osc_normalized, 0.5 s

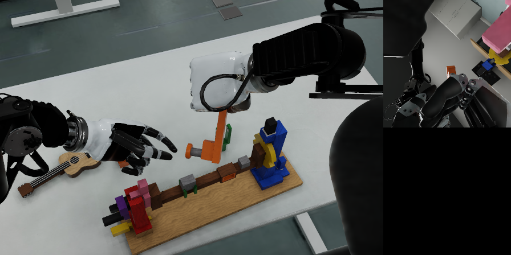R 379 12 315, -2 -13 -99, 43 90 -13, 11, tips -46 127 177, -52 165 195, -52 124 145, -72 130 134, -91 136 124. L 353 111 263, -40 -91 4, 67 -32 -67, 34, tips 51 110 185, 55 180 196, 55 125 144, 76 130 135, 96 133 126. Camera -14 172 858, 56 -15 -82, -26 -97 0

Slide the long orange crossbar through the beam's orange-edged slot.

[-0.035, 0.031, 0.043, -0.036, -0.004, 0.038, 1.00, 0.000, 0.000, 0.000, 0.000, 0.000, 0.000, 0.000, 0.000, 0.000, 0.000, 0.000, 0.000, 0.000, 0.000, 0.000, -0.015, -0.027, 0.007, -0.008, 0.038, -0.020, 0.15, 0.000, 0.000, 0.000, 0.000, 0.000, 0.000, 0.000, 0.000, 0.000, 0.000, 0.000, 0.000, 0.000, 0.000, 0.000]
